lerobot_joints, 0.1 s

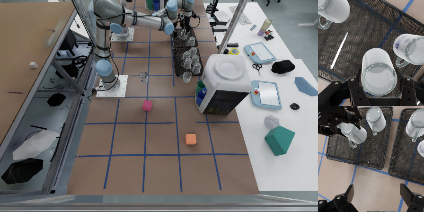R joints 112 -69 92 -129 -74 11, 551 77 207, 12 35 -93, 26 -91 -31, 87. L joints -90 -122 -83 -64 89 -34, 682 235 113, 0 -1 -100, 55 -83 1, 61. Camera 432 -1123 1004, -2 48 -88, 100 0 -2
{"right_j1.pos": 112.4, "right_j2.pos": -69.1, "right_j3.pos": 92.4, "right_j4.pos": -129.4, "right_j5.pos": -74.1, "right_j6.pos": 10.5, "right_grip.pos": 100, "left_j1.pos": -90.1, "left_j2.pos": -122.3, "left_j3.pos": -82.8, "left_j4.pos": -63.9, "left_j5.pos": 89.1, "left_j6.pos": -33.9, "left_grip.pos": 70}

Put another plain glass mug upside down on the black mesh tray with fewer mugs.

{"right_j1.pos": 113.9, "right_j2.pos": -68.6, "right_j3.pos": 88.9, "right_j4.pos": -121.6, "right_j5.pos": -79.7, "right_j6.pos": 8.3, "right_grip.pos": 100, "left_j1.pos": -90.4, "left_j2.pos": -123.4, "left_j3.pos": -83.8, "left_j4.pos": -61.5, "left_j5.pos": 90.0, "left_j6.pos": -33.8, "left_grip.pos": 24}
